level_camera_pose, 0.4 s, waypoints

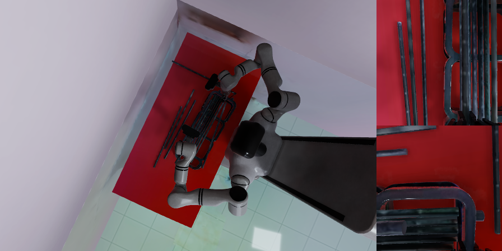R 236 1260 228, 17 98 -10, 52 0 86, 14. L -16 1196 -65, 1 100 -1, 87 -1 -49, 11. Camera 1326, 0 100 4, 100 0 0
R559815307517598490552500586014 L496799234501600499587499451011

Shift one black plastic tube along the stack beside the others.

R558815307517598489551501586000 L496799234500600500587500450000
